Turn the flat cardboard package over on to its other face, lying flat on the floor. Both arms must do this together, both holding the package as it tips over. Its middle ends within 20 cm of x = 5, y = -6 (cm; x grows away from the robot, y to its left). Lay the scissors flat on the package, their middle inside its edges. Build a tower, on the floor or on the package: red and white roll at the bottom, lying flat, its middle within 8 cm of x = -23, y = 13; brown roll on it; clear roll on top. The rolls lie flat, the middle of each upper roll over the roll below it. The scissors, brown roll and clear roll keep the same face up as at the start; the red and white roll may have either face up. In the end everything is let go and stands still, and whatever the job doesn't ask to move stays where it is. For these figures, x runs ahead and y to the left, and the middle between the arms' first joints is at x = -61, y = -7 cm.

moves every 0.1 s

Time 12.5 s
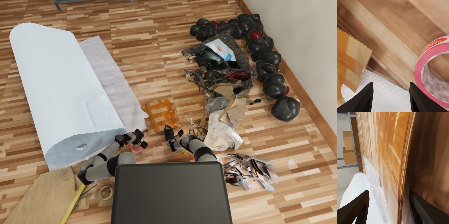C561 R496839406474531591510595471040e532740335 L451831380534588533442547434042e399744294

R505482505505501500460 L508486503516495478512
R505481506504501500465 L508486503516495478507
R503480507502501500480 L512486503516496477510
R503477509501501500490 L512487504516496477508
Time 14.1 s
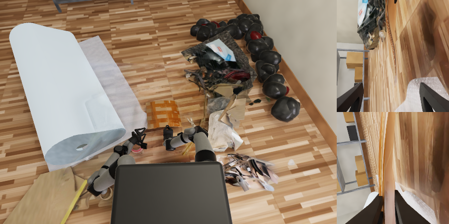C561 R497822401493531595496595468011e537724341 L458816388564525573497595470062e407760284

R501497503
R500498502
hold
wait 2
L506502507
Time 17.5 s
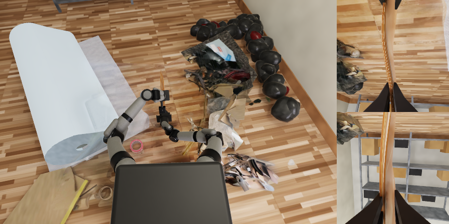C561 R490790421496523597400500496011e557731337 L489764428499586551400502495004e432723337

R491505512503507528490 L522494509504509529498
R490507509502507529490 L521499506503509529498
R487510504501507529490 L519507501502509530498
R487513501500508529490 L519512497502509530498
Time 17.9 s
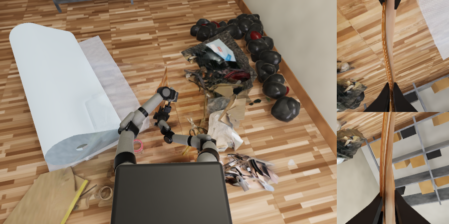C561 R485791424497519598409460505011e551744333 L496767431469578554408461504004e452715343

R486514499500508529490 L517517493501510530498
R486515498500508529490 L515520491501510529498
R485516496500509530490 L513525488501510529498
R485517494500510530490 L511529486500510530498e553504488
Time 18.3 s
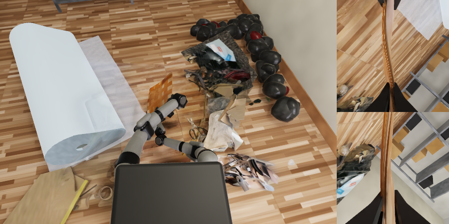C561 R480794424500519598430430513011e541756329 L499775429449563559429431512003e469715343

R488516493500508523490 L509525487500509524498e543505488
R490513493500506517490 L509520488499507516498
R495506497500503509490 L506509492499504508520
R498502498500501504490 L505500494499502503520
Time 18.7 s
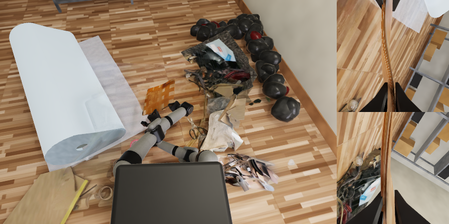C561 R477800422504521598451415520011e533763323 L500785424439549563450415518014e481717340

L507491485500501501530
R499497501 L507487475500501501518
R503499496501499504490 L496482462499499498509
R509502492500498508490 L483477453500495497500e462446502
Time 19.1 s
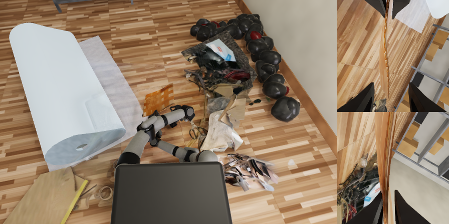C561 R478801421502524597455414522011e535764322 L504780410441552562448417519038e469713341

R516513485498496513490 L459473458500488493500e455434497
R525524481496496516490 L447468470501483487500
R527531478495497517490 L437480471500480484500
R526534478495497517490 L434496466498480485500e439465481
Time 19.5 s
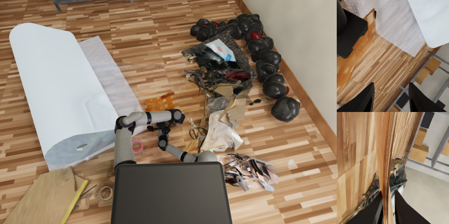C561 R487809416494530595471408527011e546769314 L488771396439560551432427505038e449694338

R524534478496496517490 L439512462497481485500e449471477
R522533478497496518490 L447517464498481484500
R518529482497497514490 L452526463498481483500
R513526484496498510490 L451535461497481483500
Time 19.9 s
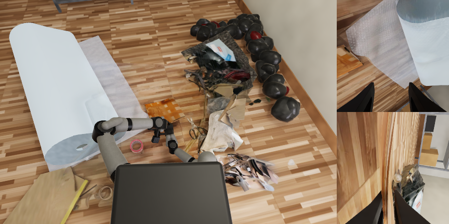C561 R497822409482532593492405531011e553774304 L464780378444577531417447482038e427687327

R506519491497499506519 L452538460496481483500e460499473
R501515496498499503519e493507491 L455536461497482483500e463500471
R499518497496500501533e490507493 L456534462498482483505
R497522495493500500520 L456534462498481483505
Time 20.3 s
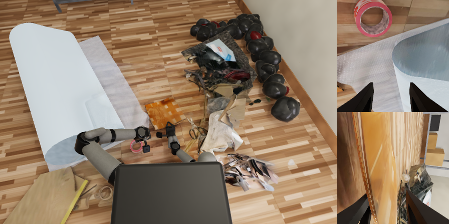C561 R500827408481534592495406533037e553775301 L449793365456588518414464463039e414687316

R494524495491499500525 L454537459497481483500
R496524498491500500516 L456536460497481482500
R496514500495500501508e494499506 L474521475498489489500e483505477
R497512501496500501500 L474522474498489490500
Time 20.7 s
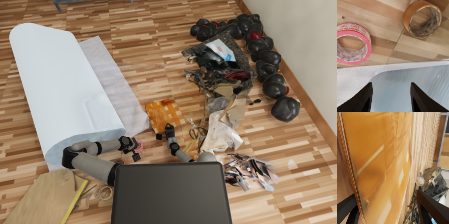C561 R499837407481544588492410544061e550775303 L431806349474596507420482443042e403690301

R497519500494500501500 L468529469498485485500
R496514500496500501500e493499507 L472522475498488490500e489505481
R497511498496500501500 L468523471497487491500
R498510497495500501500 L471528469498485484500
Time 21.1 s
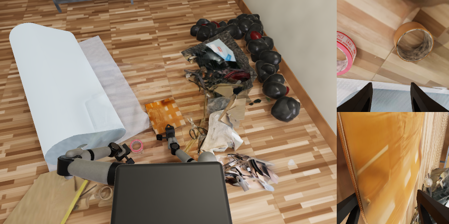C561 R500843407481549585491413548061e549775305 L420816339490599503430495429042e399693295

R496508491491500501500 L455538462498485487500
R497506486488500500500 L453541459498490493500
R499500484488500500500 L476537470498497495500
R505500484488501499500 L489532482499500497500
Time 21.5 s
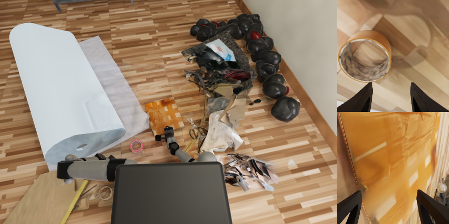C561 R498843402481561577491421561061e552774304 L403831324498600499440498420042e396699293

R504501489492501499500 L501522496
R502503494497500500500 L506514502
R500505495 L506507503
R499504495 L503502504
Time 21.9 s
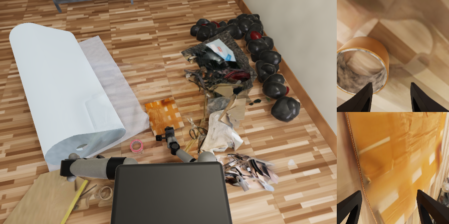C561 R499843401482564575490423563061e554774304 L404836323499600499439499421042e397704295

R499504496 L503500502
R499504496 L503500503
R499503497 L502500503
R500502497 L503500503
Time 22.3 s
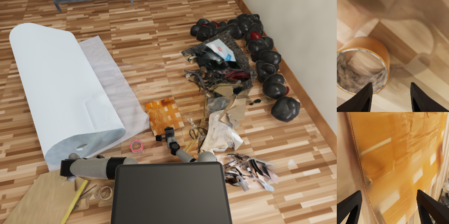C561 R499843401481564574490424564061e555774304 L404836323499600500439499421042e397704295

R500502498 L502500502
L502500501
hold
hold
R500486499 L499514503
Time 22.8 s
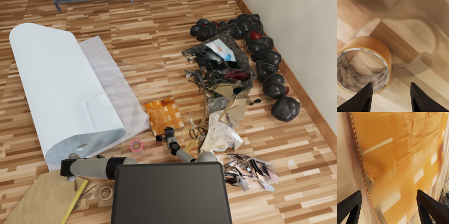C561 R499843400481565574490424564061e556773303 L404837324499600501439500421042e397705296

R500471498 L497527506
R512457498496508505500 L501529501
R527452498492515510500 L504524497
R546471499489522516506 L502516497
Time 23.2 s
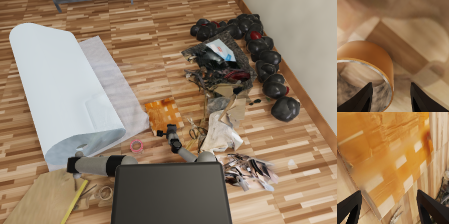C561 R504825400483568572510429570062e563772300 L403847325500600500439500421042e398713300

R561495497486526519506 L501510499
R566516491482527520506 L501505499500500500460
R560519490483526521500 L500503499500500500460
R557514494485526521500 L499501500500499500475
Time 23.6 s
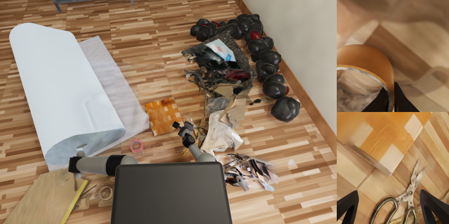C561 R533829400489580559555455571069e566774293 L404849325500600500438500421005e398715301

R557513496485527521500 L499500500500499500495
R553516496485527522505
R553519498485527522505
R536525498488521517500 L500486499
